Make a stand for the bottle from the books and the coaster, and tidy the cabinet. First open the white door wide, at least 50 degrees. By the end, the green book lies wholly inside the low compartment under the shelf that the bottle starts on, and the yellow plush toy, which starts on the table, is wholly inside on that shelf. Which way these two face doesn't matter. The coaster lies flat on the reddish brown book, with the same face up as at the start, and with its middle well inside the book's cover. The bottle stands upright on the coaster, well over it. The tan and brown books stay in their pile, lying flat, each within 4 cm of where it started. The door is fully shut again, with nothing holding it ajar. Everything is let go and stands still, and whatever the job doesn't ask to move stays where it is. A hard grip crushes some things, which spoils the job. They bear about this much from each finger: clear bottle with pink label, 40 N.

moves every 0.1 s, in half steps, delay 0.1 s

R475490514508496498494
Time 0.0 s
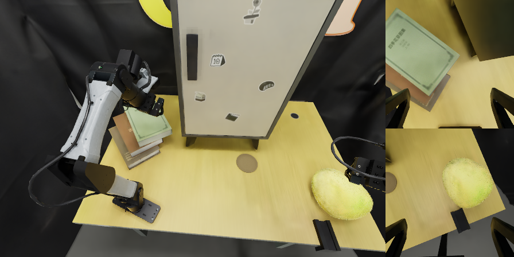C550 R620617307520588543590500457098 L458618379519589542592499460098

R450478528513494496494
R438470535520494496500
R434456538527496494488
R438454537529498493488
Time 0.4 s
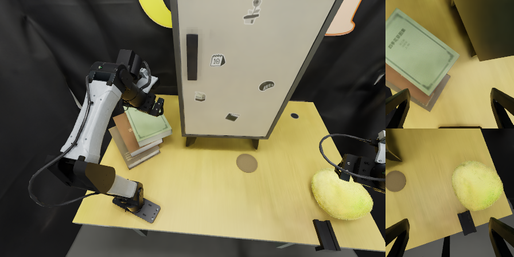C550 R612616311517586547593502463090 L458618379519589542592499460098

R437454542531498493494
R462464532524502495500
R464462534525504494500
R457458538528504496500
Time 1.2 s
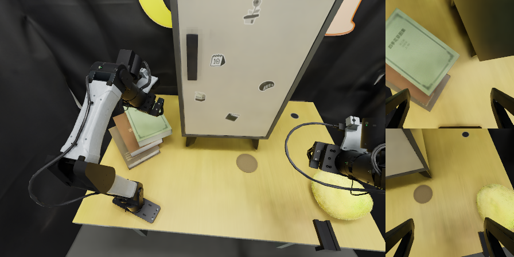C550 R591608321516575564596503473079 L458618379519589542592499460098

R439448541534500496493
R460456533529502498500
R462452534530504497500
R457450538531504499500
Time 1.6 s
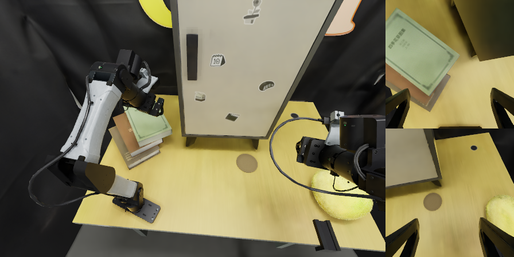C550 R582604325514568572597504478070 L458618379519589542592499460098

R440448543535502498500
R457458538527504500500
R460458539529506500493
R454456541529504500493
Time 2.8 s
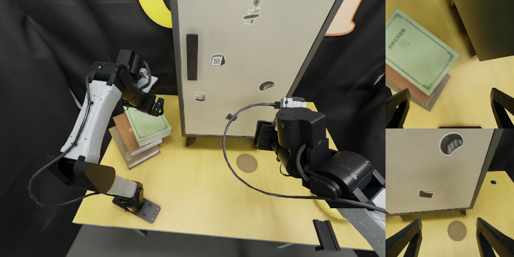C550 R553595339509544590599503489064 L458618379519589542592499460098

R433432535536502502500
R448442528530502503500
R450440528530502503500
R447430526533502505500
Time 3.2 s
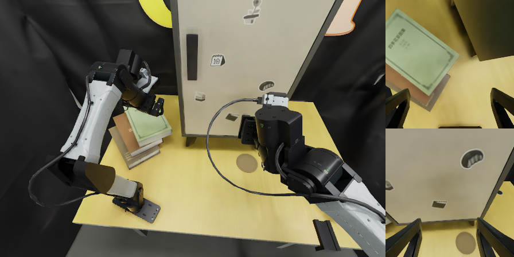C550 R543592343508535594600502491064 L458618379519589542592499460098

R429426529537500504500
R446438522530500503500
R448436522530502503500
R446430522531502505500
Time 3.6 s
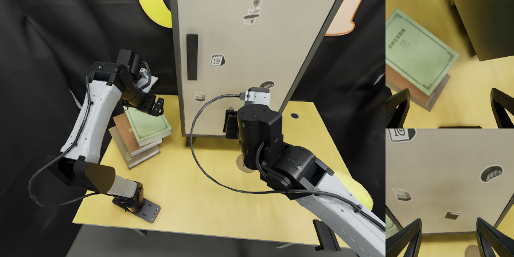C550 R533588347506525597600501494064 L458618379519589542592499460098

R430424525535500506500
R447438518529500506500
R447440518528500504500
R444432517531500505500
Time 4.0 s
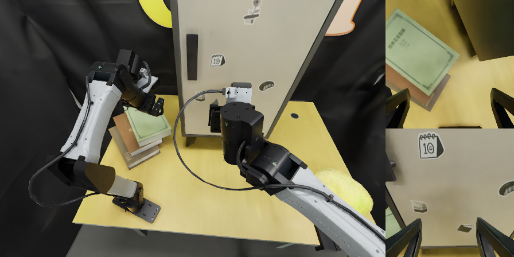C550 R522584351504515599600500496064 L458618379519589542592499460098

R429424519533498507500
R446438514527498507500
R444442515529500506500
R441438513531500505500
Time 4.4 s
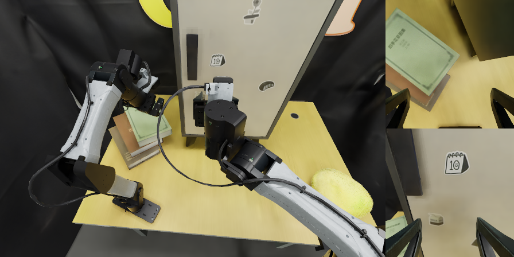C550 R512580354501505600600499499064 L458618379519589542592499460098

R425430516535498506500
R444442508527498507500
R463446524523500506500
R480444539521500506500
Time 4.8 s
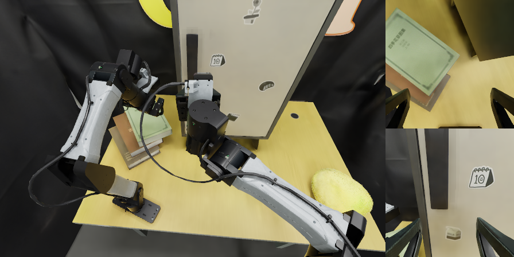C550 R501576358499494600600498501064 L458618379519589542592499460098

R489444533517500507500
R495460539512500505500
R500472542507500504500
R499474544507498502500
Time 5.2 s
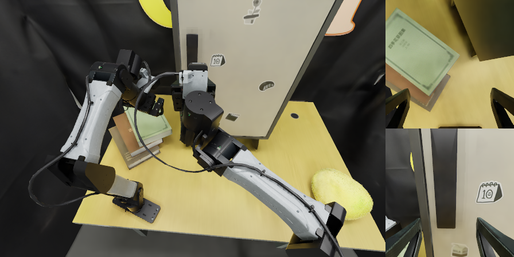C550 R499571363500488599600501500064 L458618379519589542592499460098

R497486532
R494492529
R492492523
R495488525
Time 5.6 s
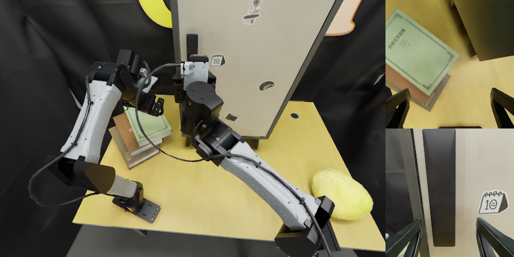C550 R499569369501487599600501499064 L458618379519589542592499460098

R497492524
R497494524
R496494522
R494494523
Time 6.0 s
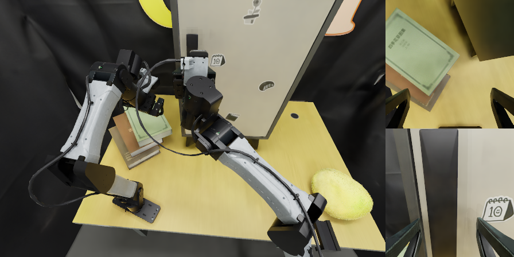C550 R499568372501487599600501499064 L458618379519589542592499460098

R495494518
R497496511
R496498507
R497498505
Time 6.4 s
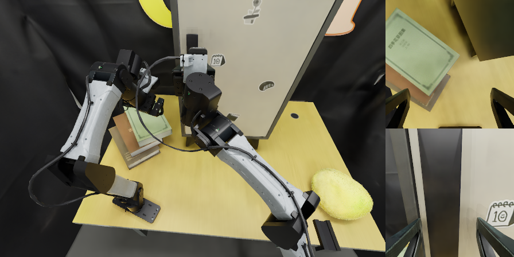C550 R499568374500487599600500500064 L458618379519589542592499460098

R497496505
R497494505
R499494504
R499496502
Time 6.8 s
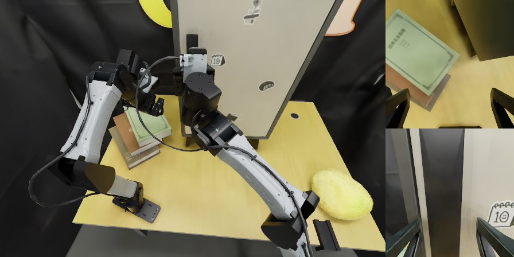C550 R499568374500487599600500500064 L458618379519589542592499460098

hold
hold
hold
R498498501501500502480
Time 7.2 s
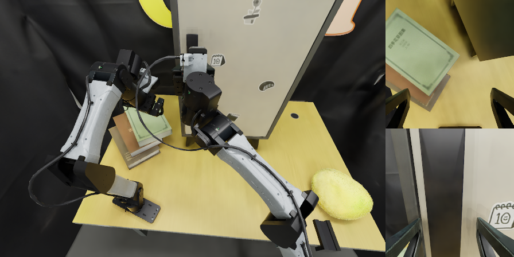C550 R498568374499486599600500501064 L458618379519589542592499460098

R496498499501500502480
R496498499501500502464
R498502499500500500474
R498502499498502499486
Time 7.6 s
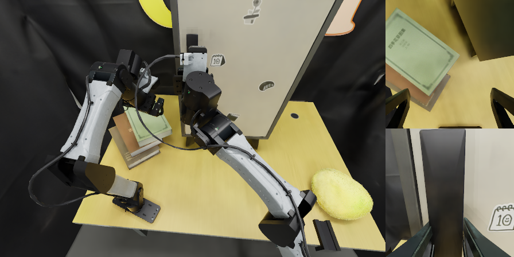C550 R498567375499485599600501501031 L458618379519589542592499460098

R502504499498502499490
R502504499498504499490
R501504498500502500490
R503504476499494498490 L506508500506490492500
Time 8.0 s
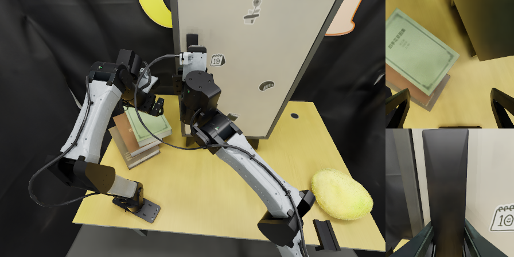C550 R498567375499486599600501502029 L458618379519589542592499460098

R505504455499486498490 L513516500510478484500
R510506428498476499490 L515522502514470477500
R514506414498470499490 L519512507521466473500
R514506427498476499490 L515498516524468474500
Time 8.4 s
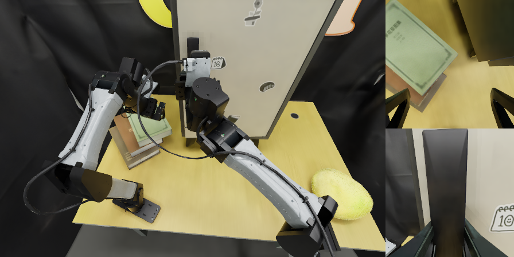C550 R498567368490485598599501511029 L459624377520588544595494468098

R517506426498474499490 L516498520524468474500
R523506422497474497490 L515500523524468474500
R525506424497474497490 L514502519520470477500
R530506420497472497490 L512500519522468475490
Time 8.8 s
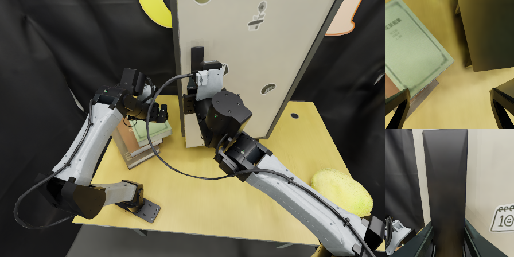C550 R500567356475485596597501526029 L461627377522582553597486481098

R536506418497470497490 L513500521525466474490
R535508423497472497490 L510500520524470474494
R542508423497472497490 L510500518524468474500
R545508422499470496490 L509496522525466472500
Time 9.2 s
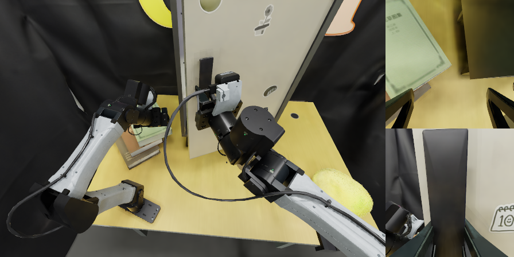C550 R504567344460485590591501541029 L463631377522576561597478492089

R545508428499472496490 L510498520524470474500
R551508426499472496490 L506498521523468472500
R556508429499470496490 L506498521525466472500
R553508434499472496490 L506498519523470472500
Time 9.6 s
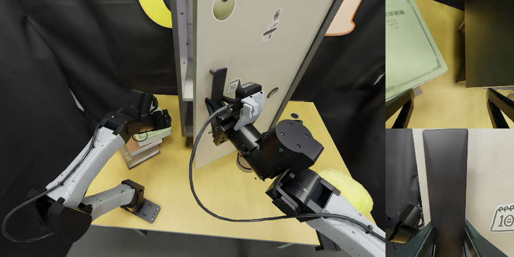C550 R510567333446485583584501555029 L465635377521570569595468503089

R560510434499472496490 L505498517524468470500
R564510435499472496490 L504496520526466469500
R562510442499474496490 L503496518525470472500
R566510443499472496490 L502498520524468470500
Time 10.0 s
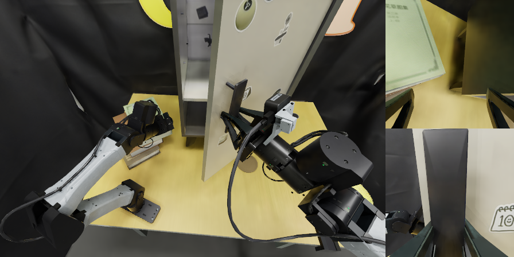C550 R519567323433485573573501568029 L466639377520562576590457512089

R571510445499472496490 L500498521526464467500
R561510454499478496490 L501496518524470470500
R562512456499478496490 L501498516525466465500
R566514457501478496490 L499498519528462462500
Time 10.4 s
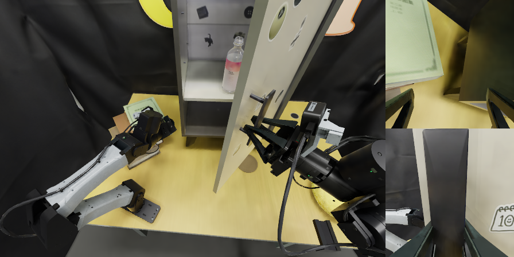C550 R528567314422486561561502579029 L467644378516555582582446520089

R576514454501474496490 L501508518529460458500
R577514456501472496490 L499510519530458455500
R553512474501484498539 L496506522532456453500
R528508488502494499539 L498502521533456450500
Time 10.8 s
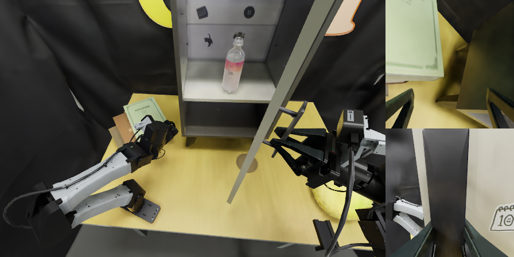C550 R540567307413487548549500587036 L468650378511545588569433526089

R503506491501496502525 L498502521535456450500
R494508487498494501500 L497506518533456450500
R510522484493502492500 L494506514534456448500
R525538480486508481500 L493500512536456445500
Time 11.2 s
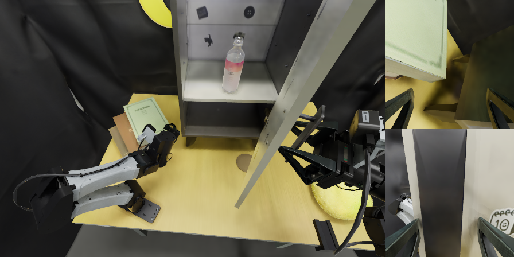C550 R543567307413486547548500588067 L470656380502535594552419529089

R535550479482512474500 L490502509536458445500
R535548471483512472500 L490500507535458443500
R533556469481510470508 L489500503537460443500
R532568474479510471508 L488502502536462445500
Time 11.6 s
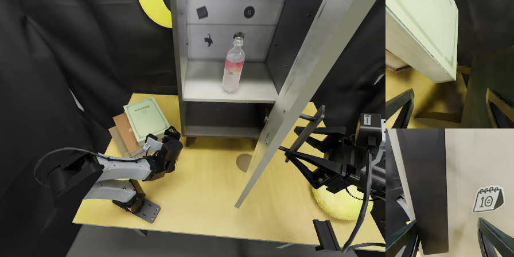C550 R549571306416499555555501584069 L470663381491525596532409527089

R520560477481506479505 L487494500530470455500
R517562487480504483500 L487484500526474461500
R515558493481504487500 L489480499523480466500
R515546495486506489500 L489492497517482474500
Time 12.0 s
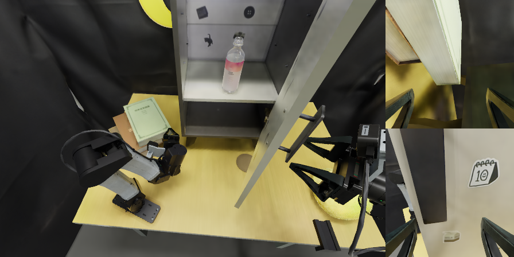C550 R553577304420511558559501581075 L470665381483517597514403520089

R512536492491504490500 L491498497513486480500
R510528491495504489500 L491500497512488484500
R508522493495504491500 L493498496511490486500
R509520495495504491500 L493502496509490489500
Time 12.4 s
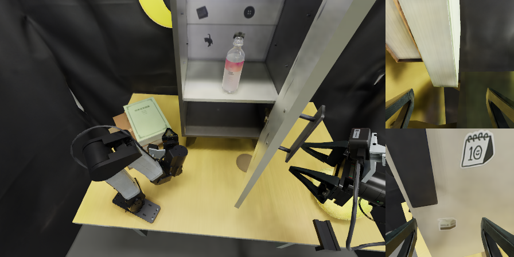C550 R555584305422519560561504579075 L470666381478513597503401514089

R509520495495504491500 L492500494507492489500
R509518495497504490500 L492502494507492489500
R506514492498504492500 L493502496504494493500
R503508491500502494500 L493502496503494497500
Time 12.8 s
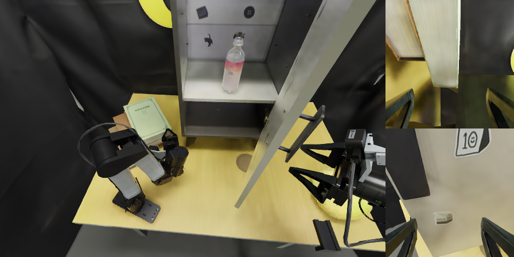C550 R557586306424523560563505578075 L470666381476511596498401511089

R501502489 L493500496
R499500490 L493500496
R499500490 L495500497
R500500492 L495502497
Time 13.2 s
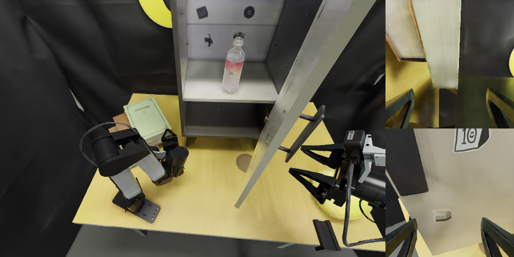C550 R557587306424524561563505577075 L469666381474511596497401510089

R500498492 L497502497
R498498494 L498502499
R499500496
hold
